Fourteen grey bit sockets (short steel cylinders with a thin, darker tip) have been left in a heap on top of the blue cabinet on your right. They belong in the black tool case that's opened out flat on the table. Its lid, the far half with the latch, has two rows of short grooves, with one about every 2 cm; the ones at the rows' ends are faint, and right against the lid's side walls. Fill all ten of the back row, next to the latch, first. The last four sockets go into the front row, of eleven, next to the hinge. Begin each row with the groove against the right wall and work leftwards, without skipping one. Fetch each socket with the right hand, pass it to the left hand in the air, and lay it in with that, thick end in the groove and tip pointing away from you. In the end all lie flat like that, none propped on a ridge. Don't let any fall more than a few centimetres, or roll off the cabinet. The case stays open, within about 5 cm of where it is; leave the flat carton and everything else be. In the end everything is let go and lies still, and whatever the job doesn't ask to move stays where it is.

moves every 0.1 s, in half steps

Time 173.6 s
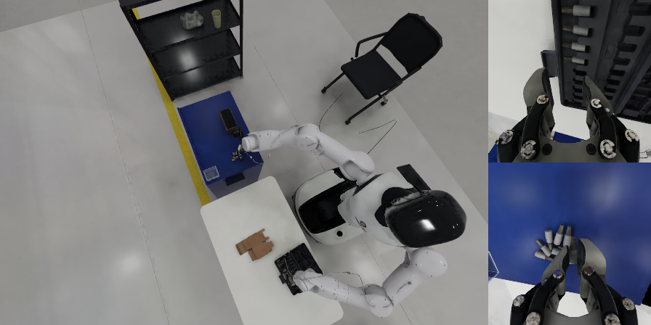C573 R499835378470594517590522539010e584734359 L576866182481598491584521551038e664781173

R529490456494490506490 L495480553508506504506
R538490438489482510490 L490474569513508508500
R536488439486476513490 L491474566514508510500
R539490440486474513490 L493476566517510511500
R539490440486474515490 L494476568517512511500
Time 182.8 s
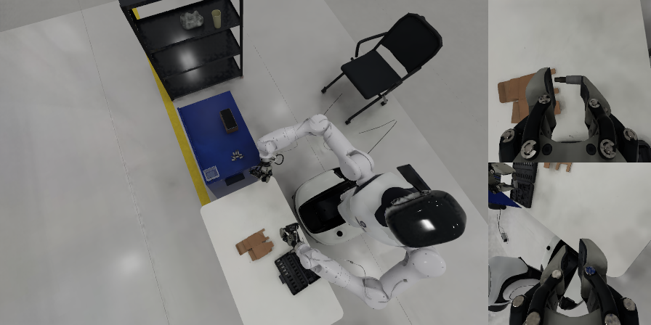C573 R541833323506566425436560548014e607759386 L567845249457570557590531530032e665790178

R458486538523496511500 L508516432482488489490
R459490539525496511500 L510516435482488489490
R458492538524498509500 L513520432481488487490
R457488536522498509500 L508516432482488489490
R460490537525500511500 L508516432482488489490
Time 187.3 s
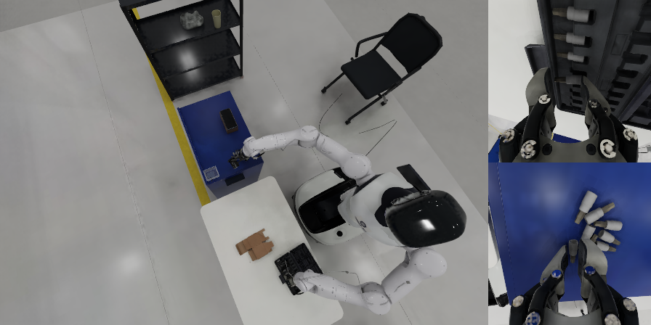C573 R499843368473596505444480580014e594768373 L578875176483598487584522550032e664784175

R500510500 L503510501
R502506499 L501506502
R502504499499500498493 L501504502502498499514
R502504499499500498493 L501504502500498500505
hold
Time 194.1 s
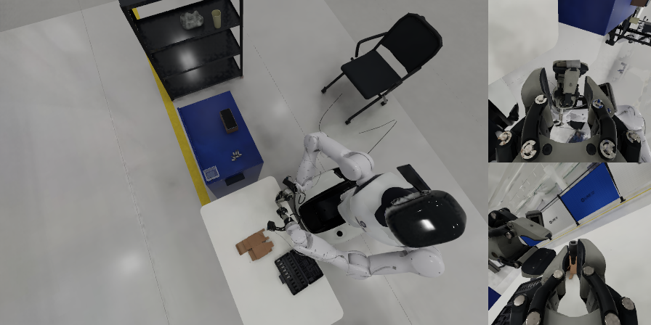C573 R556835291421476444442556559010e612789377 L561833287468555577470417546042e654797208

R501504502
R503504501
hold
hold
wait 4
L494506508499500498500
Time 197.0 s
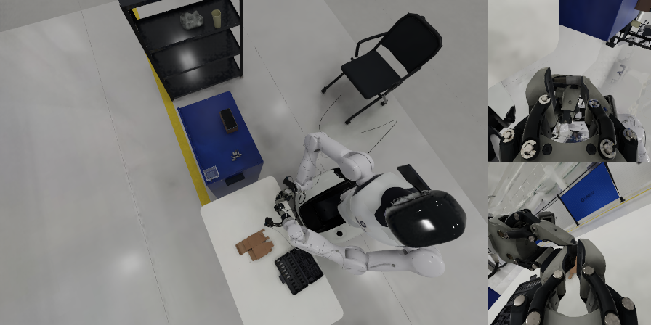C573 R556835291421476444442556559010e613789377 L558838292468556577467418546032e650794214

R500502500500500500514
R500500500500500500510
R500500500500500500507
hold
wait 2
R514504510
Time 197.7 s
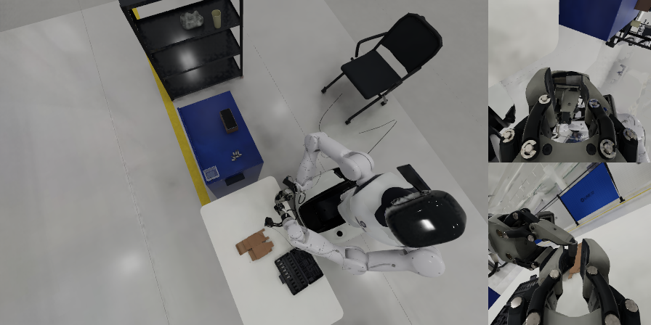C573 R556835291421476444442556559020e613789378 L558838292468556577467418546032e650794213

R530508519
R516508541513500500500 L507490478
R493504555523502499500e506452536 L515478457498502501490
R471496563532502500500e501432540 L519488439490510501490
R465492558535500498500 L518498435485516505490
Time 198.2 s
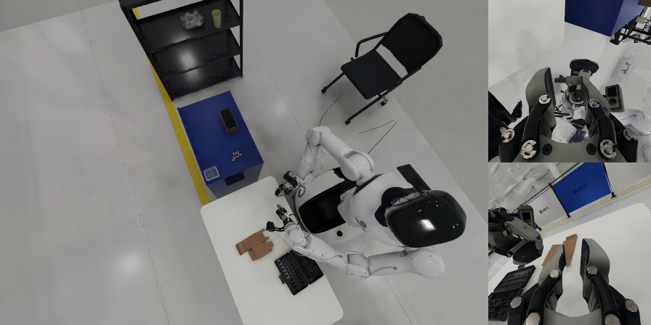C573 R555836303420486441442545568020e614779383 L561835284471559576469420551032e651794207

R460490556539498497494 L513508432483520506490
R459488552539498497494 L513516432483520506490
R460488550537496498495 L510520429481520506490
R461488547537496496500 L512522428479520505490
R460486545537496496500 L512520428479522505490
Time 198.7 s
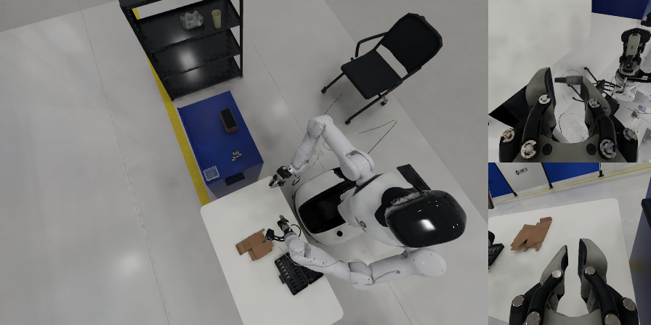C573 R546836316422511439442522578014e610758388 L564839267482569570485428568032e650788198

R460484543537494496500 L512520430479522507490
R460486543536492494500 L511522427477522506490
R462486543536492494500 L513522428477524506490
R463486540536490494500 L512520428477524508490
R463486540536488494500 L512520428477524506490
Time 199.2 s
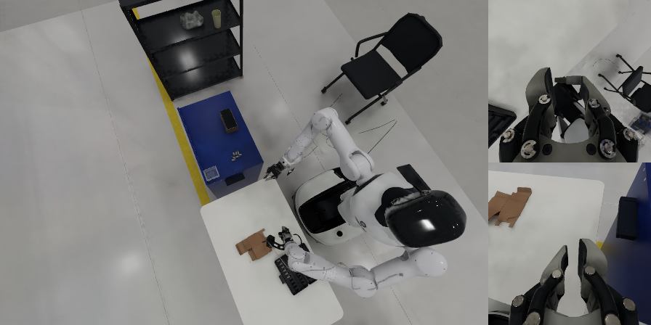C573 R537834327428536440436501577013e609740387 L568844250491581558506442581032e649782192

R461486541534488495500 L512520428477524506490
R460486543535488497500 L512520428477524506490
R462486543534488495500e494452483 L513522428477524506490
R462486543536486494500e493454479 L512520428477524506490
R464490544536484494500 L512520428475524506490
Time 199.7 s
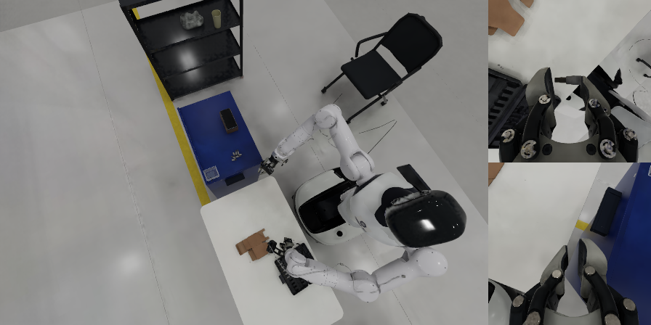C573 R528832337439558447427483566013e608729384 L570849233497591542528461587032e648777188

R464492544534484495500 L513520428475524508490
R464492544534484495500 L515518432477526508490
R464492542534484495500 L515518432477526506490e505476477
R462494543534484495500 L513518432477524506490e505474477
R464496542534482495500 L512518428477524506490
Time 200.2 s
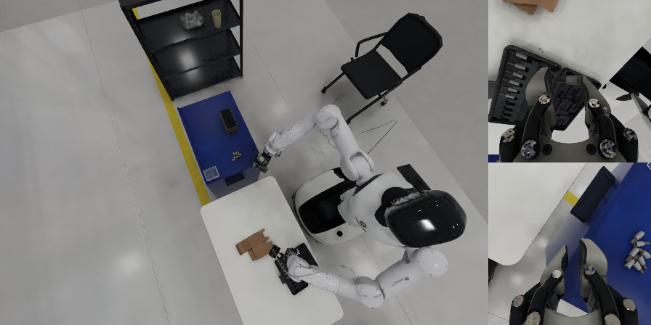C573 R521832348450577459416471547013e606725381 L574854215498597523550481585032e650773183

R464496542532482495500 L512518428477526508490
R464496542532482495500 L513518432477526508490
R462498543533480497500 L515520432479524505490
R464502542533480497500 L513520434479522505490
R464504544530480496500 L513520432479522507490
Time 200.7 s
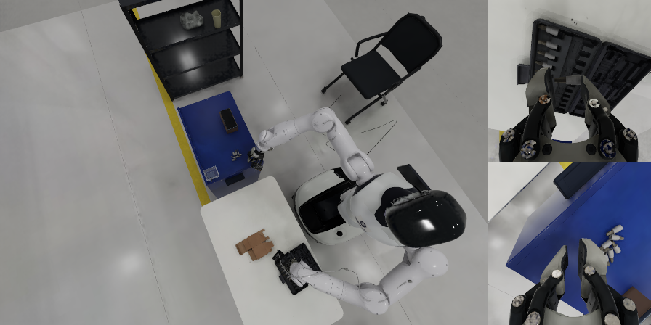C573 R512831358460588475409464521013e601727377 L576859198495600504568501573032e653771177

R466504543530480496500 L513520434481524506490
R462506545531478498500 L515522433480522505490
R464506544531478498500e468516473 L513524434480520505490
R468508543529480499500e469516472 L514524440483518506490
R472508535523482499500 L512520449487514505490
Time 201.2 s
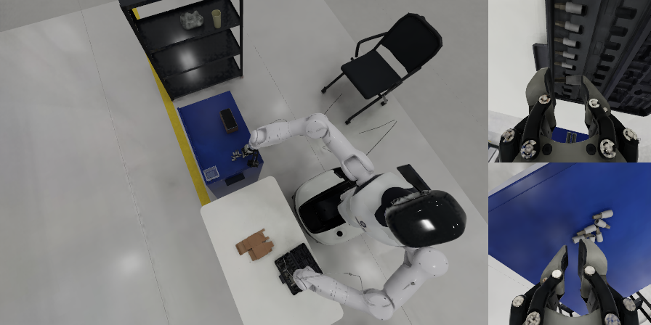C573 R504832369465593492407464494013e593730371 L579864182488599489579516559032e658770172

R476508529518484498500 L510516461490512501490
R487506517512492498500 L506510479494508500490
R490504514508496499500 L504508482
R488504515506494500500 L506510479496504501490
R486504515506494500500 L507510477
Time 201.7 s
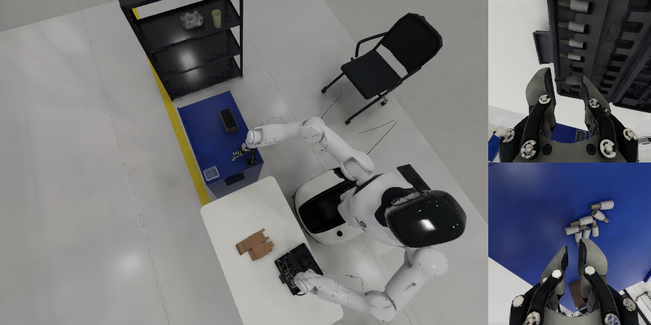C573 R500834374466594498407466484013e589732366 L580866176486598485583519553032e659770171

R487504513504496501500 L507510483498502501490
R489502510504496501500 L504510486498502501490
R491502511504496501500 L507510483
R491502510504496501500 L507510485497502499490
R491502510 L506510485
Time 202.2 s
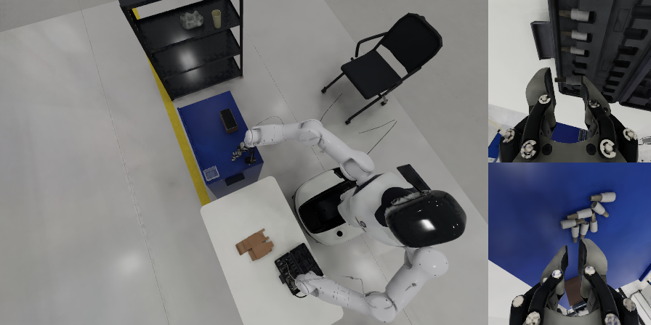C573 R498834377466594500408466480013e587734364 L581868173486598484583521551032e660770170

R493500504 L504508492
L502504495
hold
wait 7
R491522499504498492500 L500516500498502501490
R483546499505498484500 L499530498
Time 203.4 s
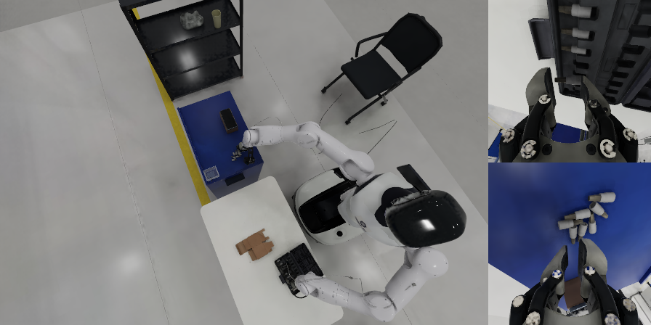C573 R496836376469595500407470479013e585737361 L581870172485598483584521550032e660771171

R485548501504498488500 L503532501
R492542509505500496500 L502524499
R498526507 L500516500
R496516501 L500514500
R498508501 L500506500
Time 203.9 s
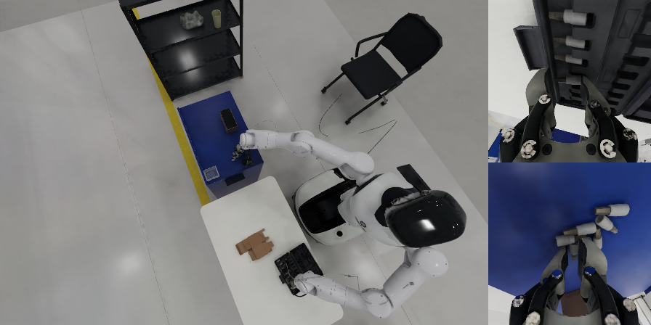C573 R494843377472596502406473478013e580748355 L581875172486598483584521550032e659774173

hold
R500500500500500500493 L497500499501500502514
R500500500500500500493 L497500499501500502505
hold
hold
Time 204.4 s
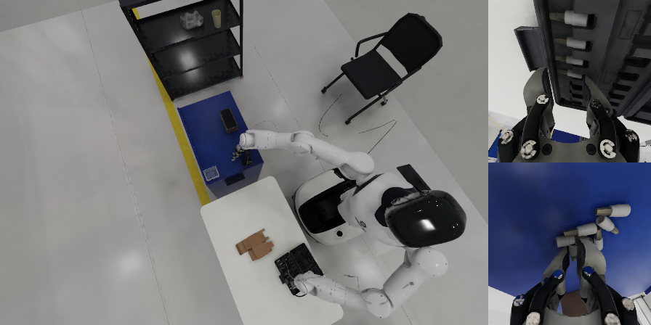C573 R494844377472596502406473478010e580748355 L581876172485597483584521550037e659774172

hold
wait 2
R500488500 L500488500
R500476500 L500476500
R498456501 L497454499
R499444503 L496440501
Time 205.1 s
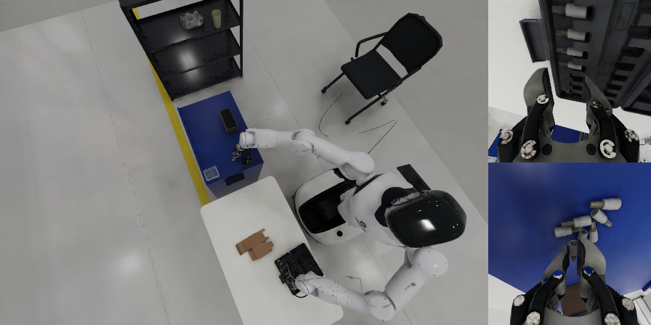C573 R494838377473596502406474478010e581744356 L582870172486598483584521550037e660772170

R498460501 L494458502
R498484501 L494484502
hold
hold
hold
hold
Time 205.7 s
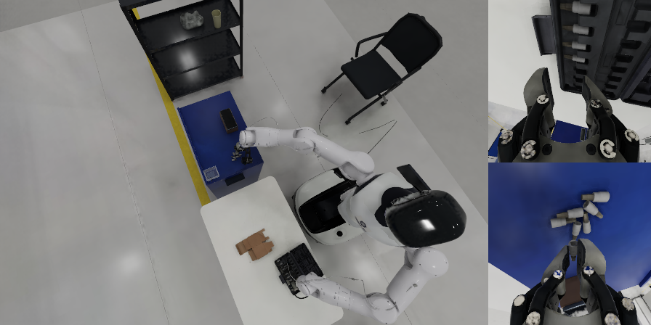C573 R494835377472596502406473478010e582741357 L581867172485597483584522550037e661770169

hold
hold
hold
R518496477492504501490 L496488527504494499507
R533492455485508499490 L492478551509490497507
R540488438474510498491 L484472571516486497505
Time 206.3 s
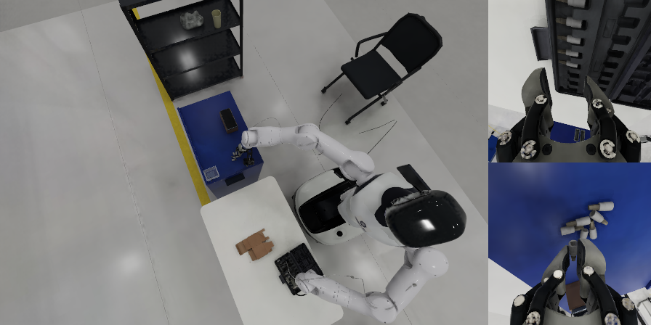C573 R498834372473596497405473484010e585736361 L581864178488598487582517555042e660769170

R538484436468514500491 L485472568518482496500
R541488442466516499491 L485474567518480496500
R541490440465516497491 L486474564520478495500
R537492441465516497491 L487474566521478493500
R536494443466516499491 L488476563521476493500
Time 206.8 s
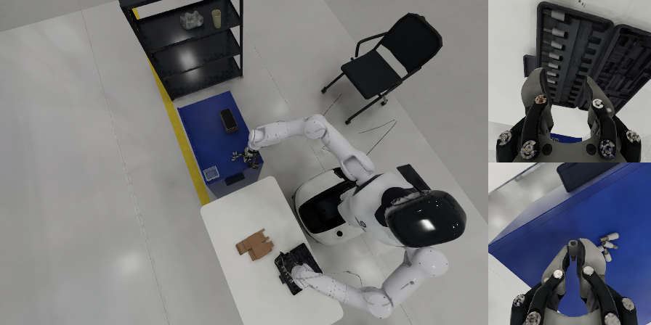C573 R508832358473592473404473506010e594732372 L578858195494600503570502571042e655770175

R536494445466516499491e532496533 L488476565521476495500
R536494445463518498491e529498530 L490476565521476495500
R533494449465516497491 L488476565523476492500
R534498450465516497491 L489478567523474492500
R533498449466516499491 L488478565523474494500
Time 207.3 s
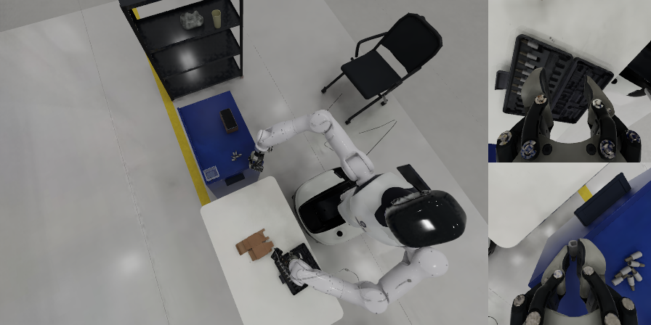C573 R517832345469581451406481528010e601733380 L575851212497597522552483584042e652771180

R536498450466516499491 L491478566525474494500
R536498450467516496491 L490476565525474492500
R534500452467516496491 L491476566525474492500
R534502452465516497491 L489476567525474492500
R537504454467516496491 L491476566525474492500
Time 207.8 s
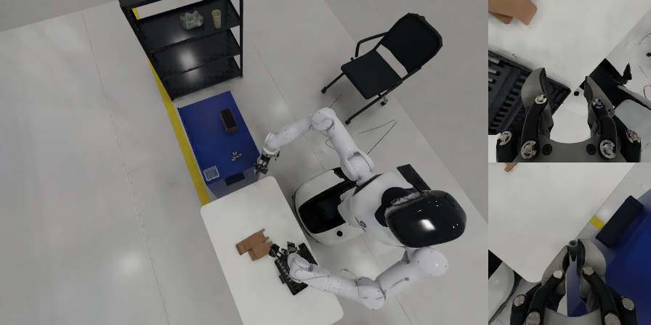C573 R525832333461564434411494546010e605734383 L573845229496591542529461587042e650774183

R537504454467516496491 L489476567525472494500e498506507
R536504452467516496491 L489476567525474494500e499506504
R536506452467518496491 L492478564523476492500
R536506452465516497491 L489476567523474492500
R538506451465516495491 L490476569525474494500
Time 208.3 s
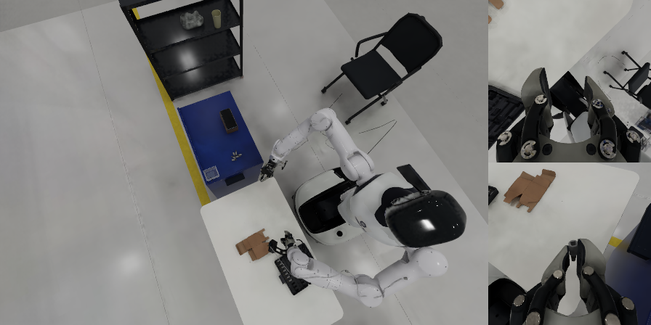C573 R534833322451544424419511558010e606739385 L570839246489580559505441581042e650777185

R536506452466516495491 L490478569525476494500
R538506451467516496491 L492480568523476494500
R538506451465516497491 L490478571523476494500
R542508450465516495491 L490480571523478492500
R540508450466516495491 L488482572521478493500
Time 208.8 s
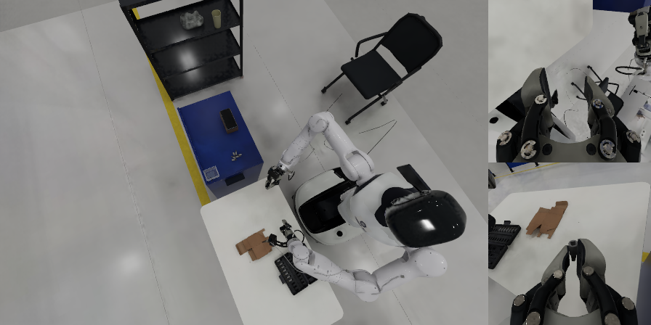C573 R542834310441521422429531563010e608751387 L566833263479568571485426566042e652784189

R541508448466516495491 L488484572521478495500
R543508445466518495491 L488486572521480495500
R528506465480510496491 L496494544513488495500
R526506470482508498491 L495498540509490497500e504526530
R521502469481510500491 L490500539509488497500
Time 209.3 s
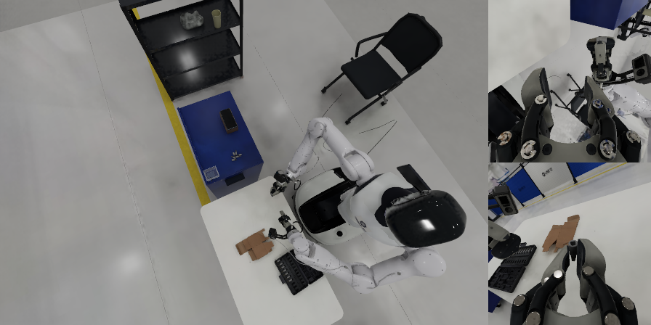C573 R550835300432506427437547562010e612765388 L564831276471559576474419553042e653790195

R526506466480510496491 L493498547513490495500
R516502480489506498491 L493502523508492497500
R516502484493502498491 L494508515
R513502483494502500491 L493510517501498497500
R515504482494504500491 L494510519
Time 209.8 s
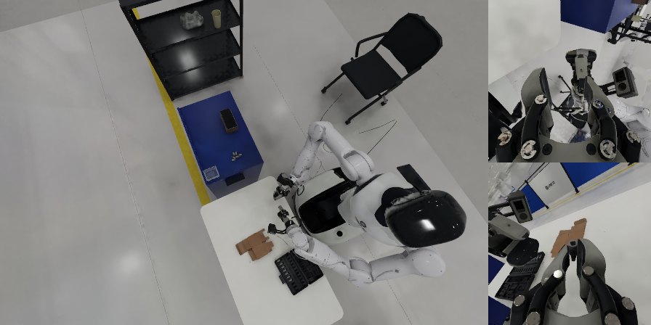C573 R554836295429500429440553560010e615774387 L562831283469555577470417548042e652793201

R512502485 L494510515502498499500
R510500486496502499491 L496510512
R510500486 L496510514
R511500488496502499491 L496508514
R509498489496502499491 L496510512500498500500
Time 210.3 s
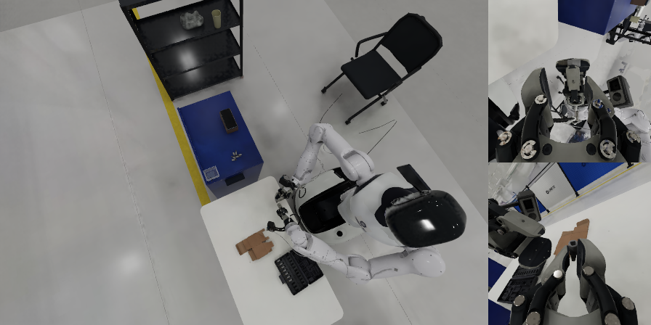C573 R556836292428498431441555560010e617778386 L561833286468555578470417546042e651793204

R506500492 L498508505
L501506502
hold
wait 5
L497508510499498496500
L495512516500498494500
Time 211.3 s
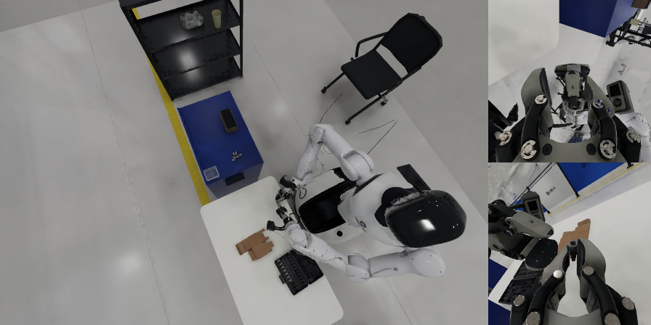C573 R557836291428497431442556559010e618779386 L560834288468555577468417546042e651793206

L494512521
L494510515499498496500
L496508512
L495506510
L494506508
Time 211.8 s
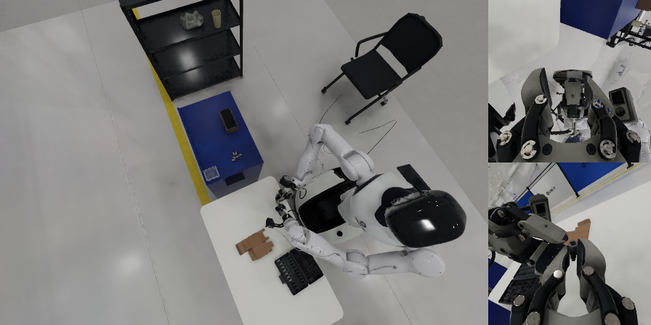C573 R557836291428497431442556559010e618779386 L559837292469556576466418546042e650793210

L494506508
L494504506
L496504506
L497502503500500500478
L498500501500500500478
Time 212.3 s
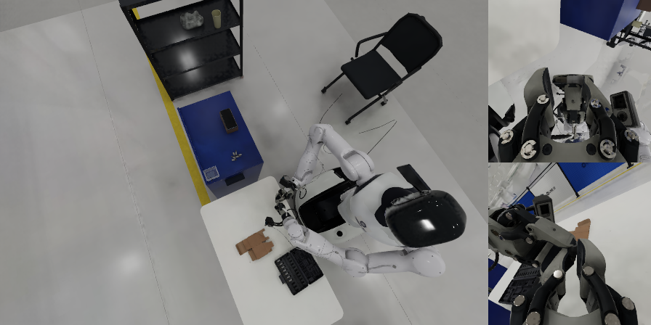C573 R557836291428498431442556559010e618779386 L559838293469556576466418546034e649792212

L497498499500500500485
L497498499500500500490
L499498498500500500490
L499498498500500500490
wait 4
R500500500500500500514
R500500500500500500510
R498500501500500500508
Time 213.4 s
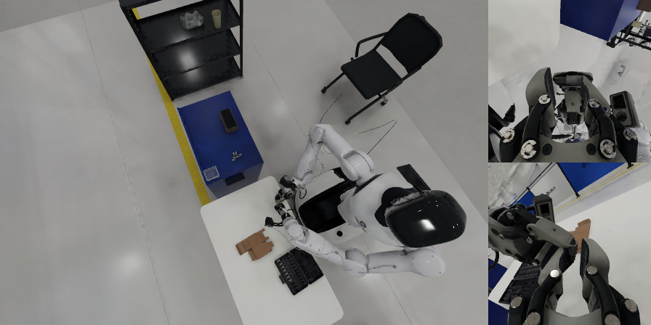C573 R557836291428497431442556559019e618778386 L559838293469557576466418546032e649792211

hold
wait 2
R510500511
R520500521
R518502534503500497500 L507490478
R512504540508500493500 L514480455498502501490
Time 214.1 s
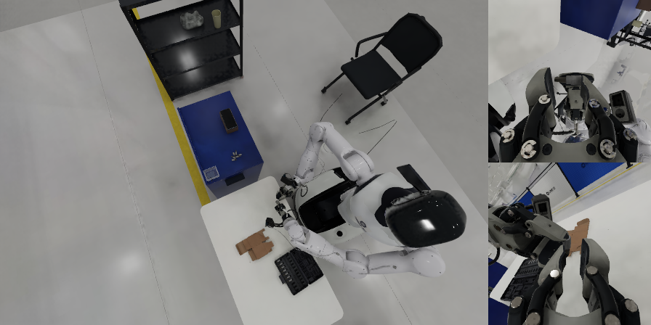C573 R559836296427499431442556560019e617774387 L560837290469557576466419547032e649792209

R493500547511500490500 L519488437491510503490
R479496545514500487500 L517498433485518505490
R471494544517500488494 L514508430481520506490
R470496542517500488494 L513514428481520506490
R468496543519500487500 L514516430481522506490
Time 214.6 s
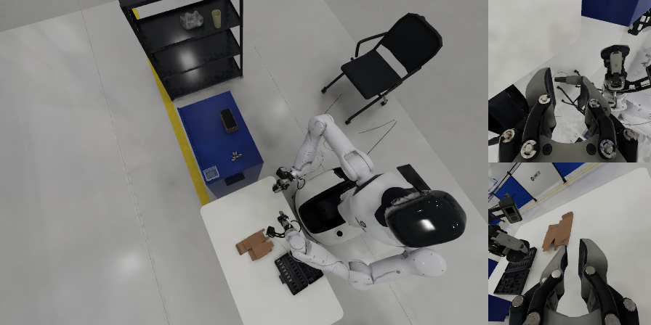C573 R552835307427515433449553568014e610757388 L564838273478565573478424561032e650788198

R467496541518500485500 L512518428480522505490
R467494539518500485500 L511520427479522505490
R469494540518502485500 L510520425477522506490
R467492539521502487500 L513520426477522506490
R467492539521500487500 L513520426477524506490
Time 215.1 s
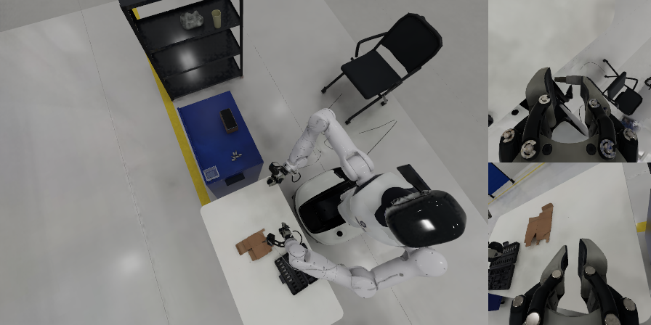C573 R543834318429536439458548577014e605739384 L568842256489577563496437577032e648781192

R465492539520500485500 L513520426477524506490
R464492542520502485500 L511520427477524506490
R460490543521502487500 L513520426477524506490
R462492543521500487500 L513520426477526506490
R460490543521500487500 L513518426477526506490
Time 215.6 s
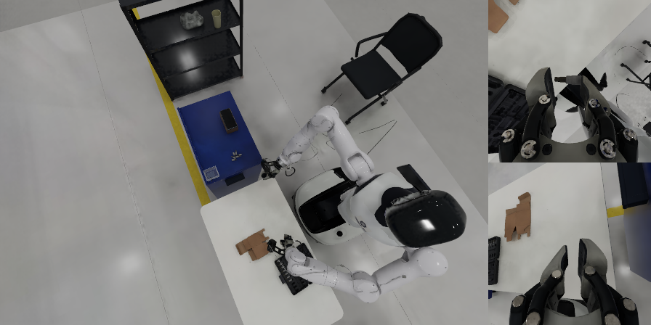C573 R535833328435556448465539585014e603725378 L571847238497588547518454587032e648775188

R460490543521502487500 L513518426477524506490
R460490543521502487500 L515518425477524506490
R460492543520502485500 L515518427477526506490
R460494545522502484500 L513518428477528506490
R460496545523502486500 L513518428475526506490
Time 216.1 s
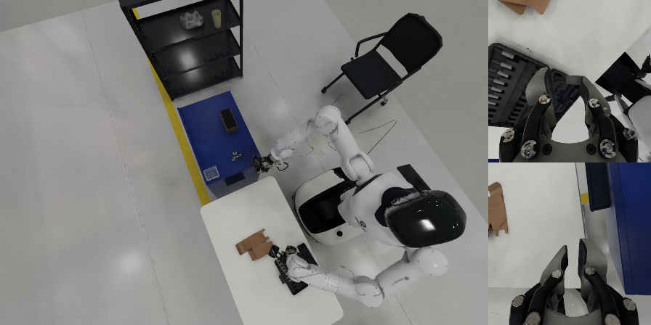C573 R526832339444572460471528592014e602718373 L574852219501596528540474588032e649772184

R462496545521502487500 L515518427475526506490
R463498546520502485500 L514518430477526508490
R461500547520502485500 L514518430479526507490
R461500547521502487500e485510493 L514518430479526505490
R461502547521502487500e482516491 L514518430479524505490
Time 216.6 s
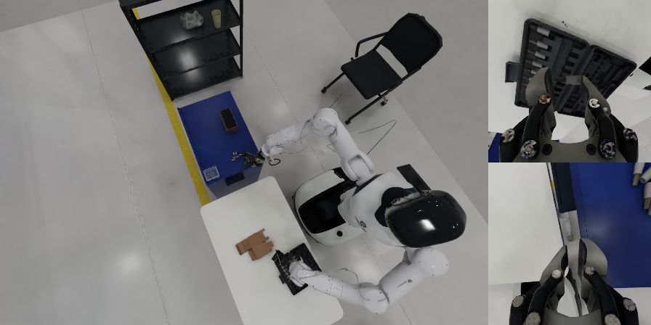C573 R517831350454585475476515596014e598718369 L577857201499600509561494579032e652769178

R462504545518502485500 L515518432479524505490
R462506545518502485500 L515520432479524505490e515486476
R463508546519502487500 L515522432480524505490
R463508546519502487500 L516522429480522505490
R465510546519502487500 L516522429480520505490
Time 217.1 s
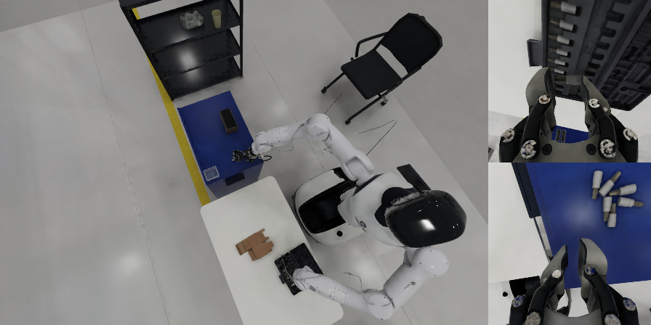C573 R508832361465593489478503598014e592723364 L580862183494599491575511565032e656767173

R478506529512502492500 L510514461488512502490
R481508525510502492500 L510514467492512503490
R482510527510502492500e482528489 L507516464491514503490
R476508529510500492500e481530487 L512518456488512502490
R489506518505500496500 L507510478494506500490
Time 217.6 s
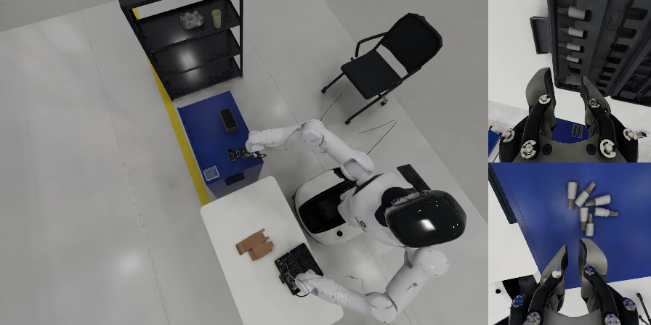C573 R503833367470595497479497598014e587729360 L582865174490598483581518556032e659767170

R491506516504502499500 L507510483497504499490
R490506514503502497500 L506510481498504501490
R491506516 L507512478496504501490
R492506513504500499500 L509512482
R494506513 L507510489497504499490
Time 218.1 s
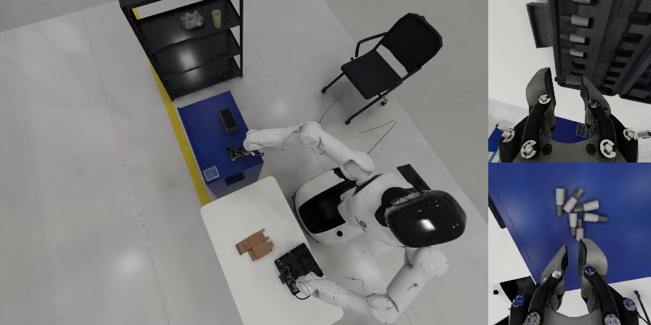C573 R500834370471596499480495598014e585732359 L583867170488597481583520553032e660767169

R495504510503500497500 L506510485
R495504510 L506510485498502501490
R492504509 L506510485
R496504508 L506508492
R499504504 L503504497
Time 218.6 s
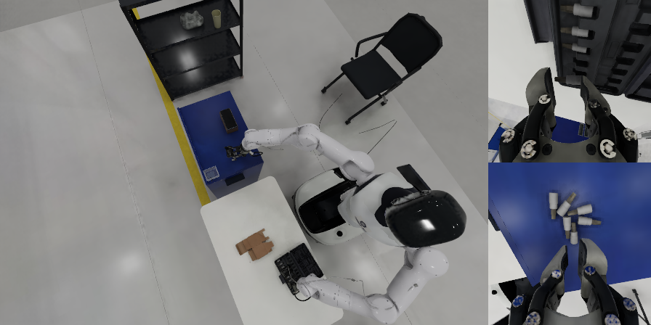C573 R499834372472596500480494598014e583735358 L584868167488597480583521551032e660768169

hold
hold
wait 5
R494522502502496499500 L500516500
R489546504501494502500 L500532500500498500490
R492550507 L501532502
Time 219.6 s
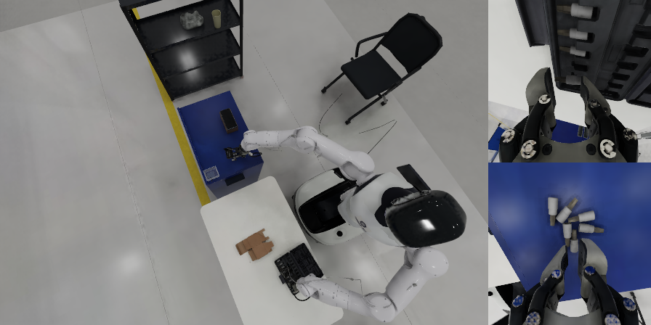C573 R497840372472596499477494597014e582739356 L584872167488597480583521552032e660770170

R496538508 L499524503
R493522504 L498514501
R494516500 L499512503
R498510501 L499506503
R500504500
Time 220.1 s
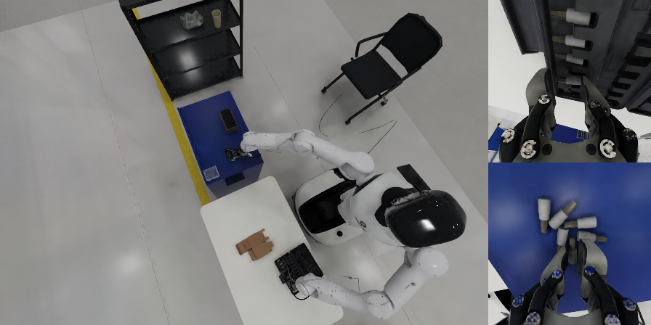C573 R496844373472596500477494597014e580744355 L584875167488597480583521552032e659772172

R500500500500500500493 L499500503498500501514
R500500500500500500493 L498500501498500501505
R500500500500500500495
hold
hold
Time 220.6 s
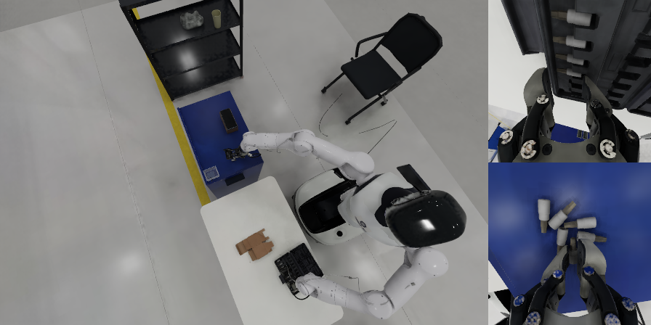C573 R496844373472596500477494597011e581744355 L584875167488597479583521552037e659771171

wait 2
R500488500 L500488500
R500476500 L500476500
R500456500 L497454499
R501444502 L496440499
R498460501 L494458500
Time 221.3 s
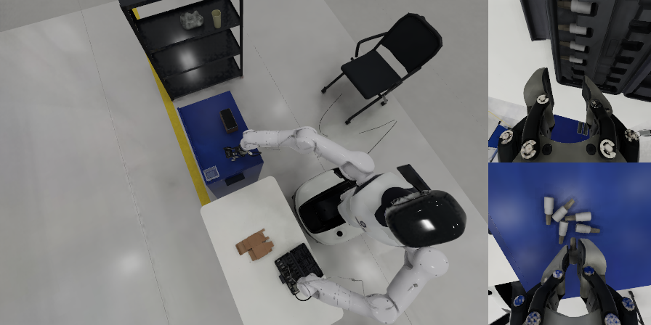C573 R496836373472596500477494597011e582739356 L584868167488597478583522552037e661768169

R498484501 L494482500
hold
hold
hold
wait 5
R514496480496498499490 L497490528505502502507
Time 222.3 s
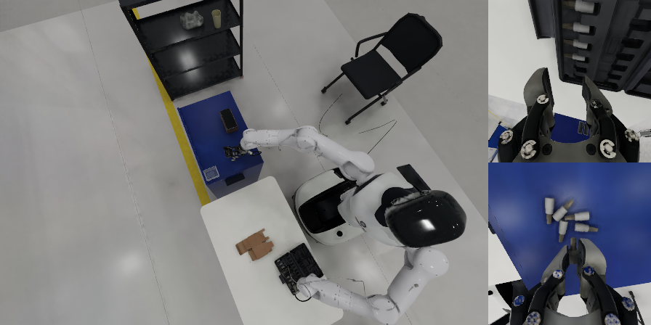C573 R497835372472596499477494597011e583737357 L584866168488597479583521552037e661767168

R528492463492498501490 L492482556508506504507
R534488450485496501490 L487476572513508508505
R533488449481496500490 L487476572516510509500
R533490449479496501490 L488476570517510511500
R533490449478494503490 L486476570517512511500
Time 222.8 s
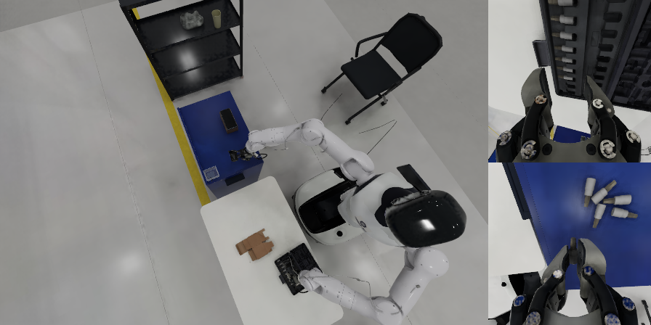C573 R505834361472595486474507596011e588729363 L581861184480598492585521548042e662765166

R535492448478494503490 L487476572517512511500
R536492450477494501490 L488474570517512511500e514510493
R536492450475494502490e532502544 L488474570519512513500e514514493
R532494451475496502490e533508546 L491480573521512512500
R533496449475496502490 L491480573521514512500
